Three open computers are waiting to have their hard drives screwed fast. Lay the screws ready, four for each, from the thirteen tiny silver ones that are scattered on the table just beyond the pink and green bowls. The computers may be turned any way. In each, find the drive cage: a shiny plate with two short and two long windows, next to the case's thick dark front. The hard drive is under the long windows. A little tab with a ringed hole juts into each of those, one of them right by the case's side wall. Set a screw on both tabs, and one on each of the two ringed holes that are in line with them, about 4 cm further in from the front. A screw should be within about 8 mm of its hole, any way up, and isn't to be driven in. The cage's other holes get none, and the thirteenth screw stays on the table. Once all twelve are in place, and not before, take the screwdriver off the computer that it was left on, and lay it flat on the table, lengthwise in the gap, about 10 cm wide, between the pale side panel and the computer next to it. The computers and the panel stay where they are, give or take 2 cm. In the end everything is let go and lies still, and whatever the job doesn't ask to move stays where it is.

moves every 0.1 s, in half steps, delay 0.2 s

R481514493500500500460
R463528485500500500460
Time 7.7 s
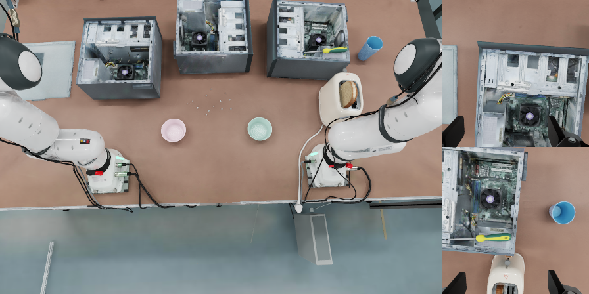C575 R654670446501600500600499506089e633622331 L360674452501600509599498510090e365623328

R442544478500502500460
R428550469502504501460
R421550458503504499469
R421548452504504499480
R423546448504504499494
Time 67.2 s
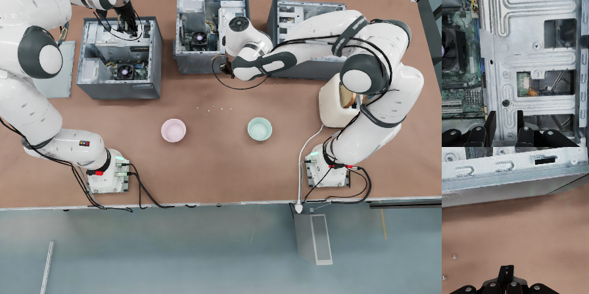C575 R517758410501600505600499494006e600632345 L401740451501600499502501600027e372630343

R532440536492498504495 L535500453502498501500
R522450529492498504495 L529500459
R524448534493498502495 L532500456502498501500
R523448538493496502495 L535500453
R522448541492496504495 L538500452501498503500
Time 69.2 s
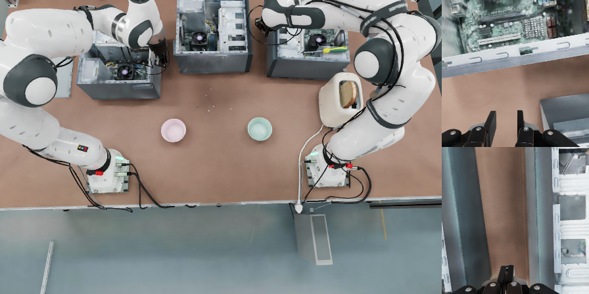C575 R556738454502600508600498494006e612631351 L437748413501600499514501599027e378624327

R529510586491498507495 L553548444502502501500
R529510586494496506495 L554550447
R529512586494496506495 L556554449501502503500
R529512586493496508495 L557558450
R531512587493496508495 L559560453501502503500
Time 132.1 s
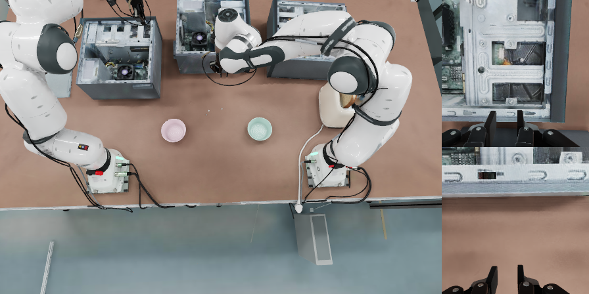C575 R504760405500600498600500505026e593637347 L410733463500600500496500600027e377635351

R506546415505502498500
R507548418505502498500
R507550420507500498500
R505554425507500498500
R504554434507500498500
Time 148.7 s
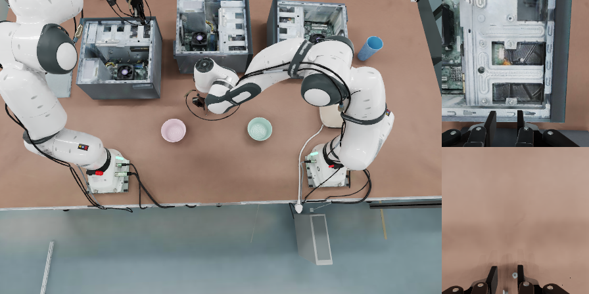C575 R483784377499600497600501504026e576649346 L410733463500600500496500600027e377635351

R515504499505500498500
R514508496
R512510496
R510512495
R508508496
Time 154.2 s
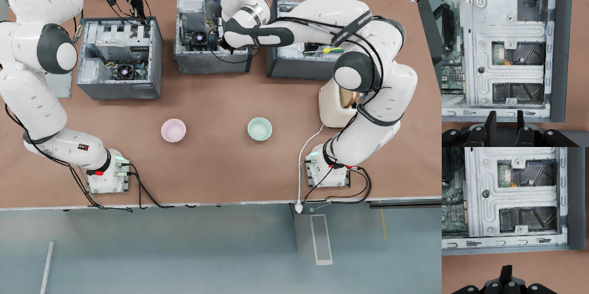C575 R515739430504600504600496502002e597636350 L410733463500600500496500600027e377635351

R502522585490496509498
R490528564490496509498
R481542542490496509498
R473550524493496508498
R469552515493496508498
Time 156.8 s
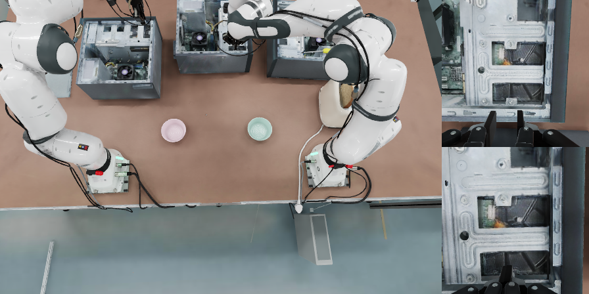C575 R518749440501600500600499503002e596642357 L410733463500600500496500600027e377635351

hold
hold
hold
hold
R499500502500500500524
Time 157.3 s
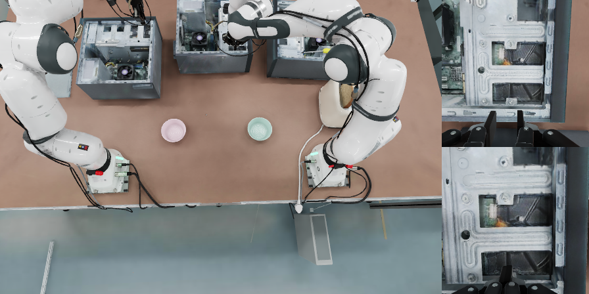C575 R518749440500600500600500503002e596642357 L410733463500600500496500600027e377635351

R499500502500500500524
R499500502500500500523
R500500500500500500511
R498500499
R498500499
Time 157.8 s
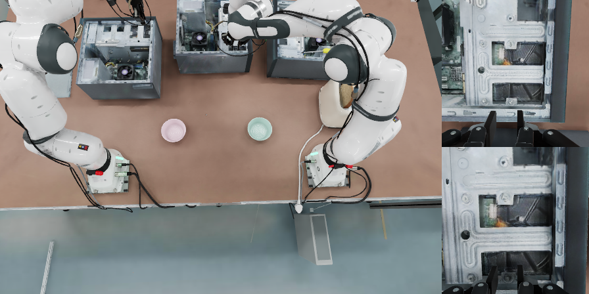C575 R518749440500600500600500503026e596641357 L410733463500600500496500600027e377635351

R500472500
R502444501
R527426501500510500500
R556416496498520499500
R585432493498528499500
R602452487499534497500
R613474480497538497530
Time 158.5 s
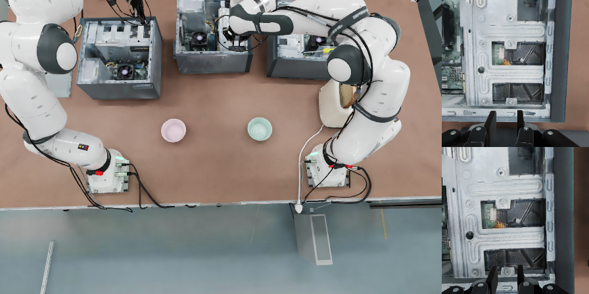C575 R521740442499600501600501498026e598638355 L410733463500600500496500600026e377635351

R612486475497538497530
R610488477499540497529
R607488478500540500516
R605486477500540500505
R605484477500538500500
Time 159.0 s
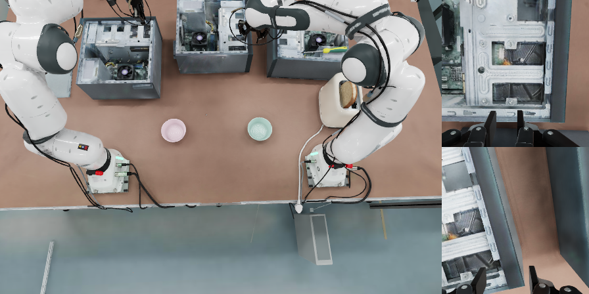C575 R540738442501600500597499476056e606632349 L410733463500600500496500600026e377635351

R605484479502538501500
R603484478502540501500
R601486478502540501500
R601486478502540501500
R600484480502538501500
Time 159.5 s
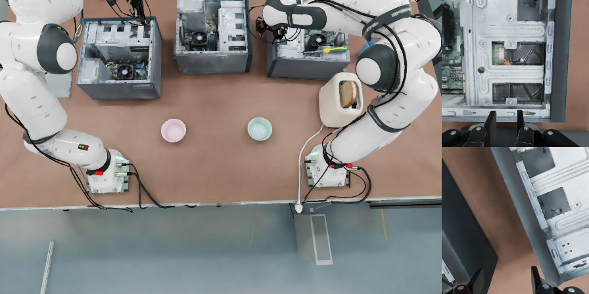C575 R558737442500600499589499455056e613627343 L410733463500600500496500600026e377635351

R600484480502538501500
R598484479500538500500
R598484479500540500500
R596486480502540501500
R596486480502540501500
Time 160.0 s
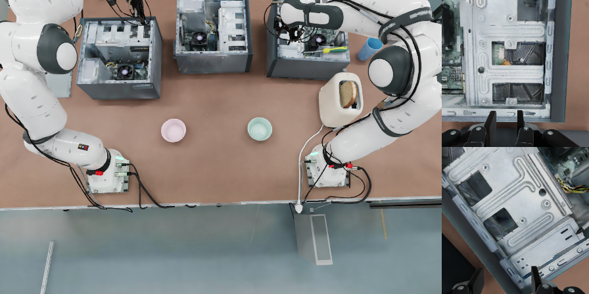C575 R577736441500600499577499436056e619624338 L410733463500600500496500600026e377635351

R596486480502538501500
R596484480503538499500
R596484480503538499500
R595484482503538499500
R597486483503538499500
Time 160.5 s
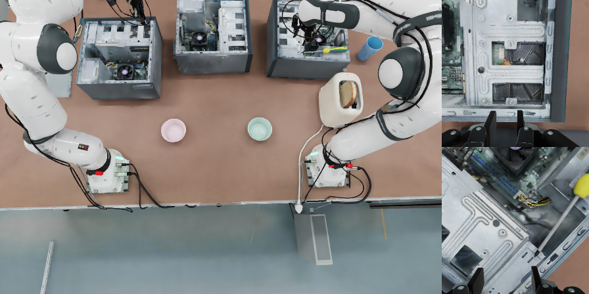C575 R595735441500600499560499420056e624622333 L410733463500600500496500600026e377635351

R597486483503538499500
R597486483501538498500
R597486483501538496500
R597484483501538496500
R597484483501538496500
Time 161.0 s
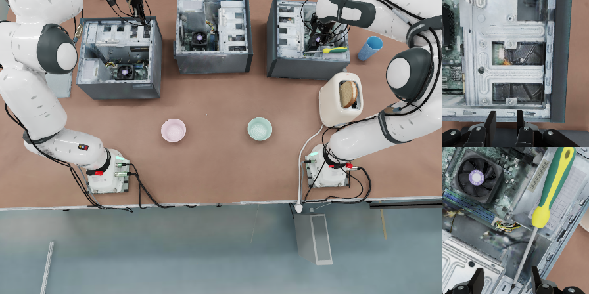C575 R612734440499600499540500409056e628621330 L410733463500600500496500600026e377635351

R595484482501536496500
R589486482501534496500
R572486481500528494500
R557494482500522494500
R546498482500518494500
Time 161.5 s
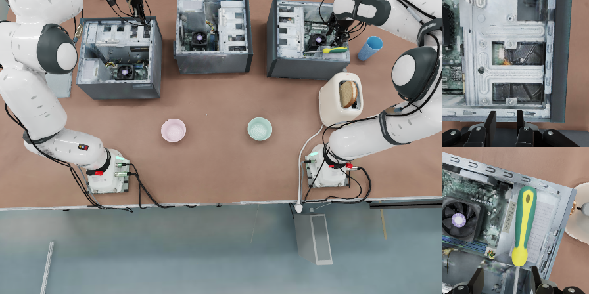C575 R629733440498600500520500402056e630621328 L410733463500600500496500600026e377635351

R542502483500516494500
R539502486500514494500
R534502486500512494500
R532502488500510494500
R525500490500508494500
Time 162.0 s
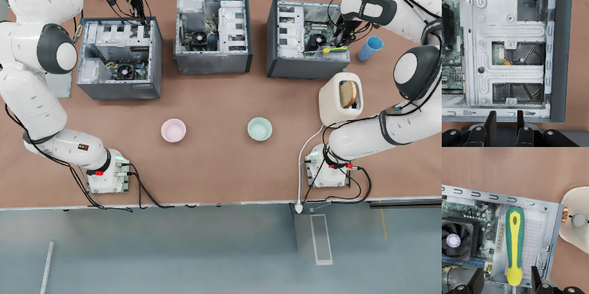C575 R635734439497600499512499401056e631621328 L410733463500600500496500600026e377635351

R520498492502506494500
R515496493502504494500
R513496492500504494500
R511496491500504494500
R511500491500504494500
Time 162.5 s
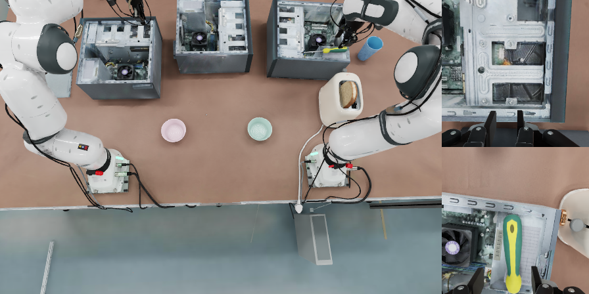C575 R637735439497600500510500400056e632621328 L410733463500600500496500600026e377635351

R511504491500502494500
R507506492
R506508494
R506504496
R505502498
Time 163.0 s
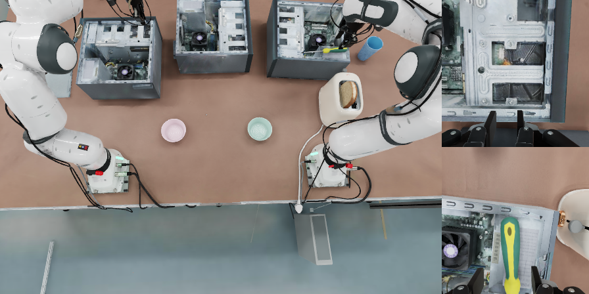C575 R637736438498600499508500400056e632621328 L410733463500600500496500600026e377635351

R505500498
R505498498
R505498498
R505498498
R503498497
hold
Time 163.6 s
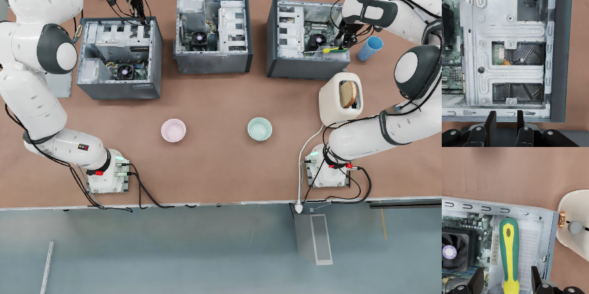C575 R638736438499600499508500400056e632621328 L410733463500600500496500600026e377635351

hold
hold
hold
hold
R498514499
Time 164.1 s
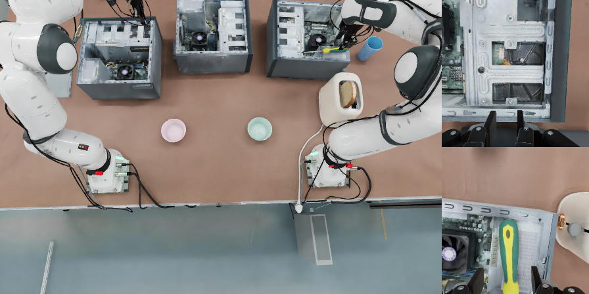C575 R638736438500600499508499400056e631621328 L410733463500600500496500600026e377635351

R496528501
R494538500
R493536502
R496528505
R497520508
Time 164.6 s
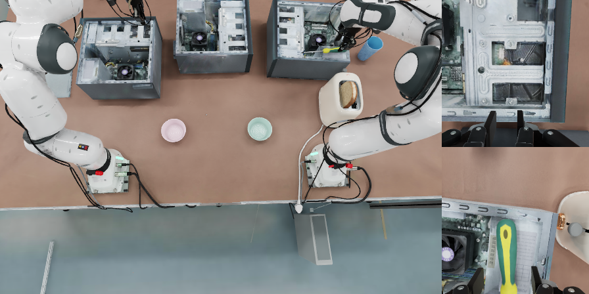C575 R637739437500600500508500400056e631621327 L410733463500600500496500600026e377635351

R501514511
R500512513
R500520513
R500526513
R501530511
R499532510
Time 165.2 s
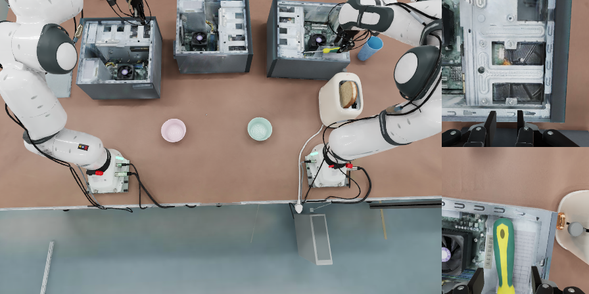C575 R637741436500600501509501400056e631621328 L410733463500600500496500600026e377635351

R499532508
R499532508
R497524508
R497518508
R497514509
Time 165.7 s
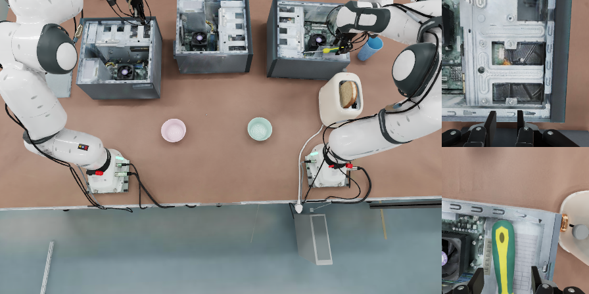C575 R638745436501600500509500400056e631621330 L410733463500600500496500600026e377635351

R497512509
R497510509
R497510509
R497506509
R497502509
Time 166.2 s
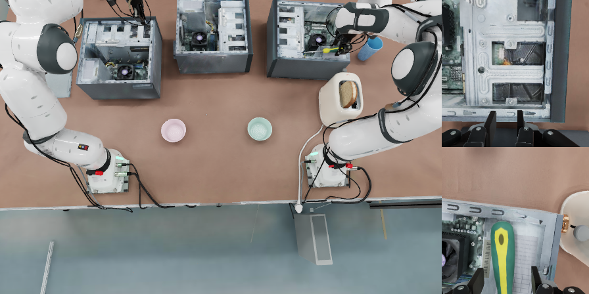C575 R638746436501600500509500400056e631622331 L410733463500600500496500600026e377635351

R497498509
R497496508
R499496504
hold
R499498496
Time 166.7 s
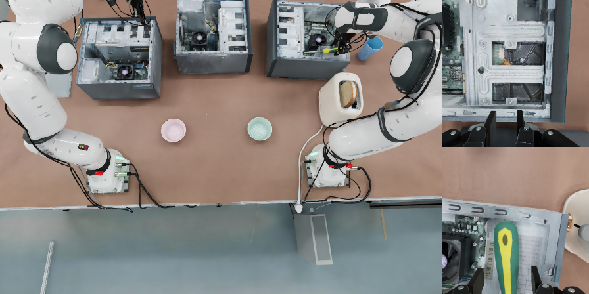C575 R637746438500600500507500400056e631622332 L410733463500600500496500600026e377635351

R499500496
R499500496
R499500496
R499500496
hold
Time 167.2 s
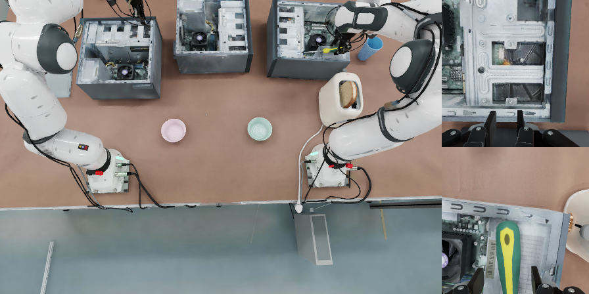C575 R637746438500600500508500400056e631622333 L410733463500600500496500600026e377635351

hold
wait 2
R500498500500500500460
R500498500500500500460
R500498500500500500460
R500498500500500500461
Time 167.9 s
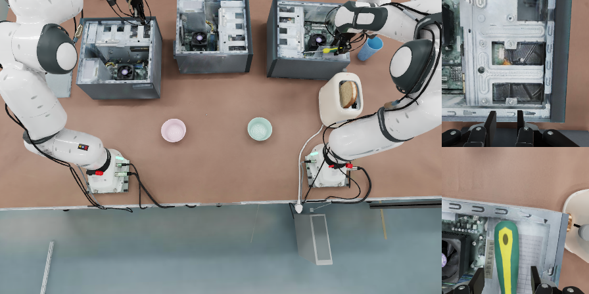C575 R637746438500600499508499400040e631622333 L410733463500600500496500600026e377635351

R500498500500500500475
R500498500500500500476
R500498500500500500476
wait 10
R492474497 L499500496500500500530
R485450495 L501500492500500500530
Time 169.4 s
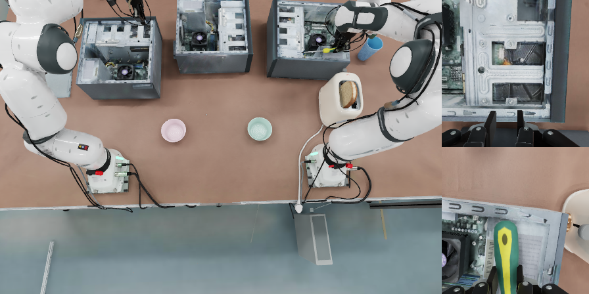C575 R637746438500600499508499400024e631622332 L410733463500600500496500600026e377635351

R459446490 L502502488500500500530
R434452482 L503502484500500500517
R416470473 L503502480500500500505
R407484468 L503502478
R409496464503504497490 L503502478
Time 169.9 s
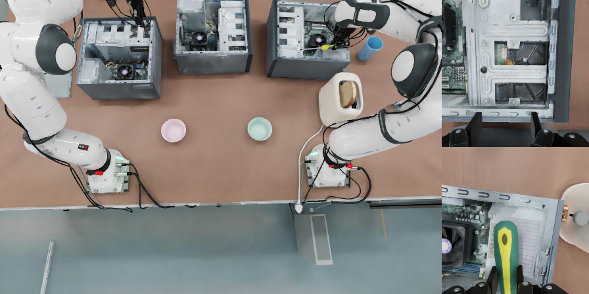C575 R631740437499600499510499400024e630621330 L410733462500600500496500600057e377635350

R412502461503506497490 L504502476
R416502460503506497490 L504502476
R418500461503504497490 L504502476
R418498463505504498490 L506500477
R418498463505504498490 L506500477
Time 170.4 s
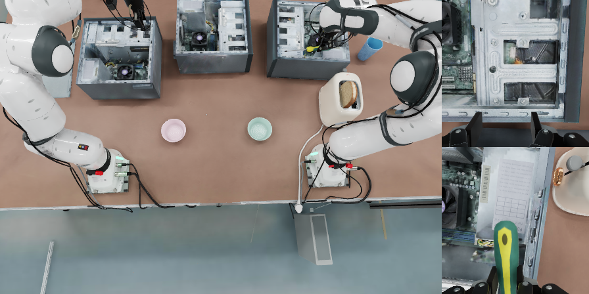C575 R611739433499600498509498400024e628621326 L411734458501600499497501600057e376633347

R417498465505506498490 L507500475
R417500465504506499490 L507502475
R416500467504504499490 L507502475
R416500467504504499490 L507502475
R416500467504506499490 L508500477
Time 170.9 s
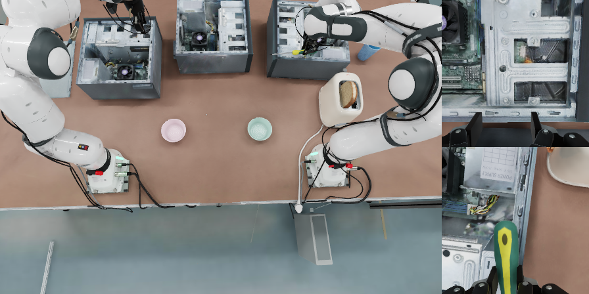C575 R594739428500600498509498400024e626621325 L411734453501600499498501600057e376631345

R414500468504506499490 L508500477
R412502472504506501490 L508500477
R411500476504506501490 L508500475
R412500480504506501490 L508500475
R408502483504506501490 L508500475
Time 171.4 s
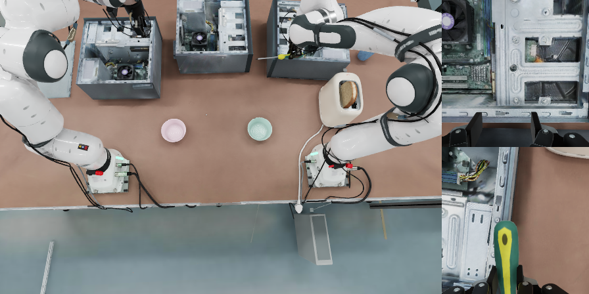C575 R577739422501600498509498400024e623621324 L412735449501600499498501600057e376629342

R408504485 L510498476
R405508486 L510498478
R403512488 L510498478
R402514489 L510498478
R401518491 L508500477
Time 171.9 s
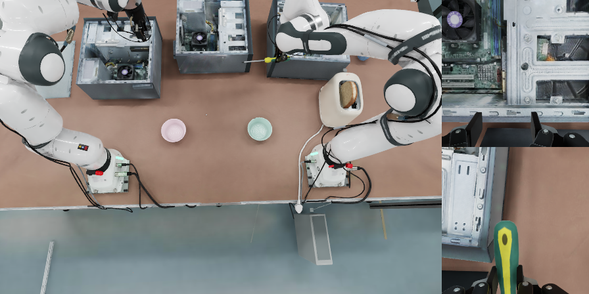C575 R561738417500600499508499400024e620621325 L413736445501600499498501600057e375628339

R403520492 L508500477
R408532491 L508498475
R412544493 L510498476
R415554496 L510496476
R416560498 L510496478
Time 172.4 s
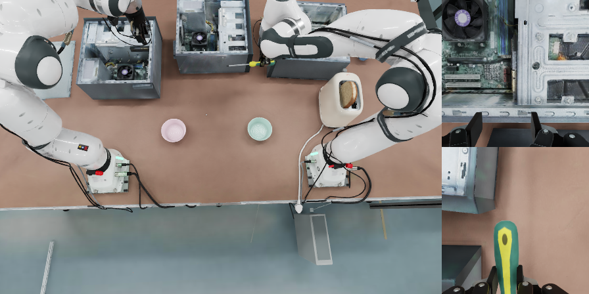C575 R544740412499600498508498400024e615623329 L413737441501600499498501600057e375627336

R417564501503504497490 L510498478
R419564502505504498490 L510498478
R417564501506504496490 L510498478
R417564501507502498490 L510496478
R415562500507502498490 L512496479
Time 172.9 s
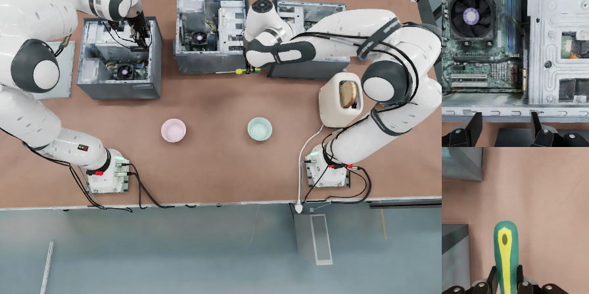C575 R529750408499600497506497400024e607627337 L414738437500600499498501600057e375625333

R415562500507502498490 L512496479
R416562498505502498490 L512496479
R416562498505502498490 L510496478
R414564498504502499490 L510496478
R413564500506502500490 L510496478
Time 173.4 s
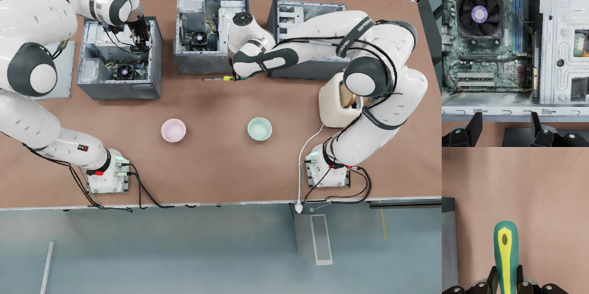C575 R515759404500600497506497400024e599633344 L415739433500600499498501600057e374624330

R413566500506502500490 L512494479
R413566500506502500490 L512494479
R415568500506502500490 L512494479
R417570501506502500490 L512494479
R440554507507502498490e444548510 L510494484
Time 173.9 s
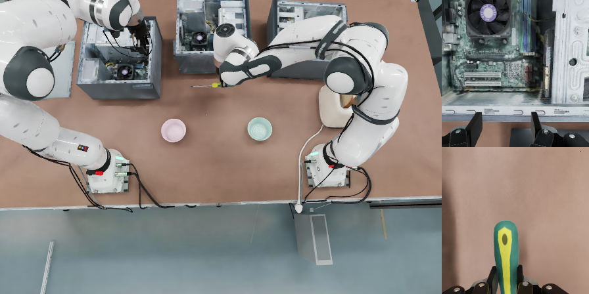C575 R501769401500600496506496400024e589640349 L415739429500600499497501600057e374623328

R457560513507502498490e449546506 L511494487502496501500
R471560515508502501490 L511494487
R475560510506504502490 L510492489
R480548508504504501490 L509492493
R485532507504504501490 L510492491
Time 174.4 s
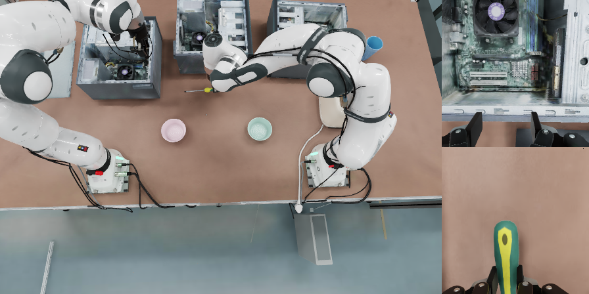C575 R493779400501600498507498400024e581647351 L416740426500600499497501600057e374623326

R487520508504504501490 L511494487
R489512509503504503490e485508488 L513494481
R491510507504504501490e484506486 L514494479
R492510506 L512492485
R491512501 L511490487
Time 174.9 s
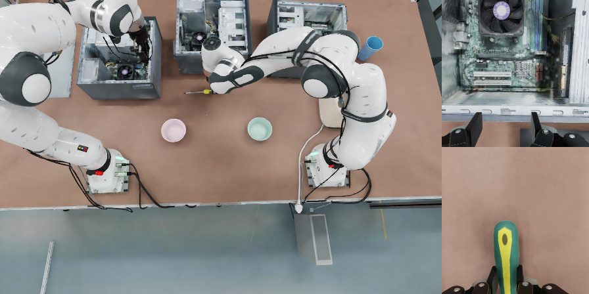C575 R493782401501600498506498400024e579650351 L416740423500600499497501600057e374622324

R491516501 L511492487
R497516503 L510492489
R498516506 L512492485
R498516506 L512492485
R497514503e487506489 L513490487
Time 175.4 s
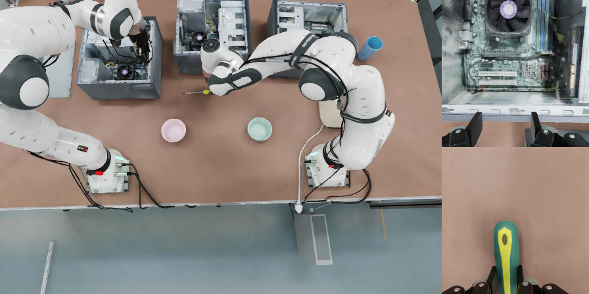C575 R492783401501600499506499400024e577651350 L417741420500600499497501600057e373622322

R497510503e489504490 L511490491
R497508503 L511490498
R495506502 L511490499
R497506503 L510490501
R499506504 L510490501
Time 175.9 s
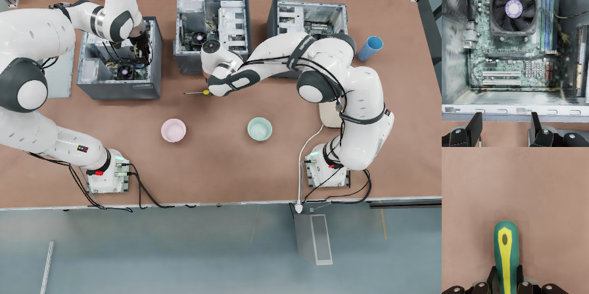C575 R492784401501600499505499400024e576651349 L417741418499600499497501600057e373621320

R499506504 L508490501
R499504502 L506492502
L501494503
L497498503
L497500503
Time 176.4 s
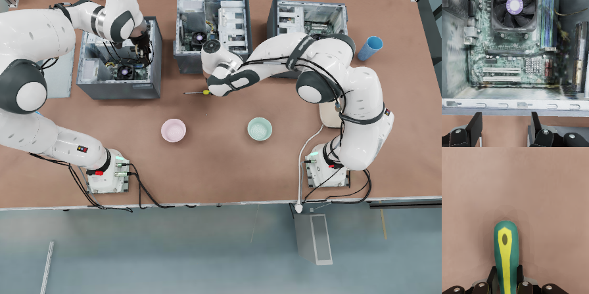C575 R492785401501600499505499400024e576652349 L419740418500600500496500600057e373621320

hold
hold
hold
hold
R500500500500500500520
R500500500500500500520
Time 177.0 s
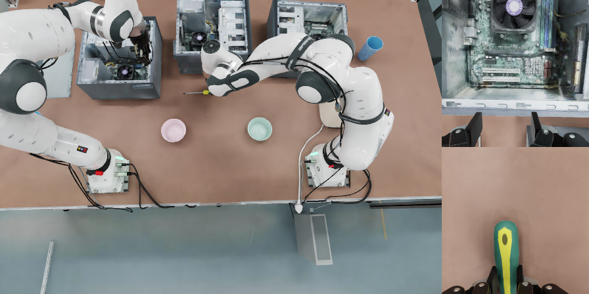C575 R492785401501600499505499400024e576652349 L418740418500600500495500600057e373621320

R500500500500500500520
R500500500500500500512
hold
hold
hold
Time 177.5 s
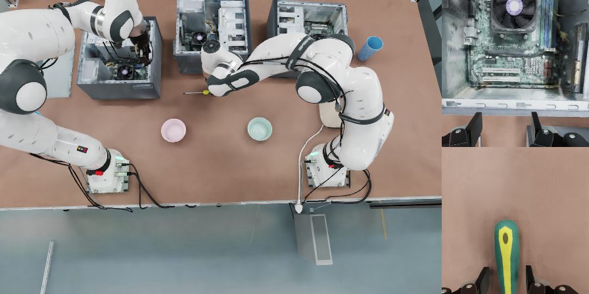C575 R491785401501600499505499400044e576652349 L418740418500600500495500600057e373621320

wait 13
R500484500 L523504495
R500468500 L546504490
R508438501 L572506482
R518412498 L590506478
R523418495 L571504484
R546418495 L568504486
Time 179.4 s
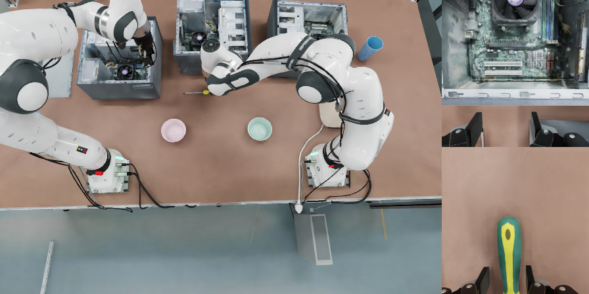C575 R490781402500600500505500400044e577650348 L425740416500600499498501600057e374622321

R570424494 L566504487502494501500
R573444491 L552504490502494501500
R586442490 L560508487502494501500
R596438487 L566512487
R584446484 L556512490
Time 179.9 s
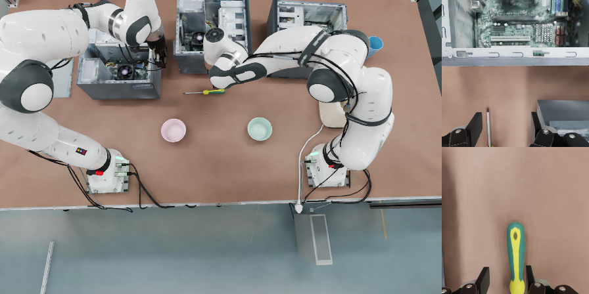C575 R496770404500600500505500400044e583643346 L437741413501600499497501600057e377623323

R590440485 L560520491
R594438484 L564528492
R584448484 L552526497504496501500
R588442484 L556532496505496504500
R594440484 L558536497505498504500
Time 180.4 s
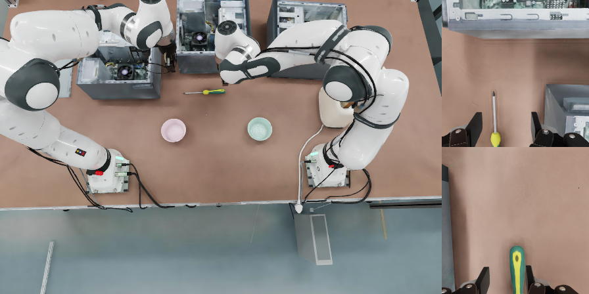C575 R508762405500600500505500400044e591635342 L449744410501600497496503600057e381624327

R582448484 L549530500506498502500
R588444484 L556534498506498502500
R593440483 L558536499508496503500
R580448483 L549530500508496503500
R586444483 L556534496506498502500
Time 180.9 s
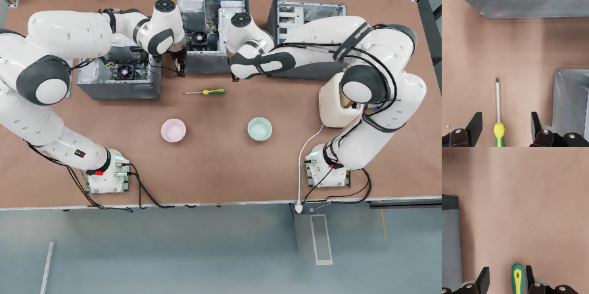C575 R519754405500600500505500400044e600629337 L458750407501600497496503600057e385627332

R590440485 L559538495506498502500
R580450483 L549532500506498502500
R586446483 L556536498506498500500
R591442483 L560540498506498500500
R578452483 L551532499506496500500
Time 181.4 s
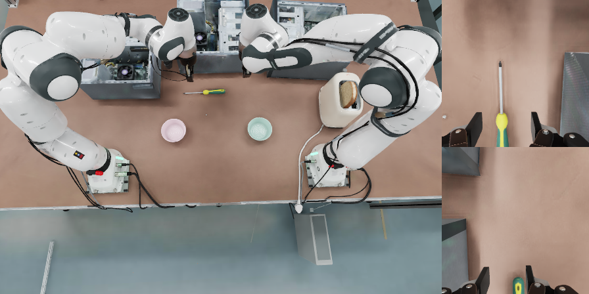C575 R530745406501600500505500400044e609625332 L467757405500600497496503600057e390631337

R584446483 L556536496506496500500
R588444484 L561538496506498500500
R578452483 L551530499506498500500
R582448484 L556536496506498500500
R586444483 L561538496506498500500
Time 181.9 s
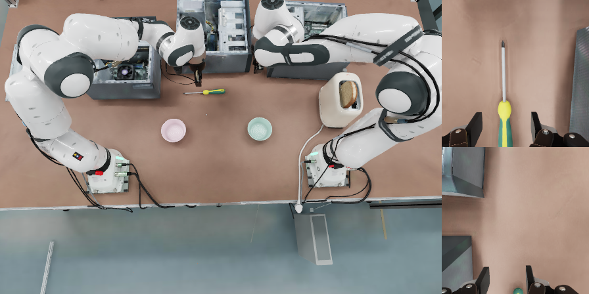C575 R542737406501600500505499400044e617622325 L477764403500600497496503600057e396635341

R576454482 L551532499506498500500
R559466482 L558540499506498500500
R540480482 L558544499506496500500e550536509
R527492482 L547536504508496501500e546530501
R522496484 L537542504508496501500
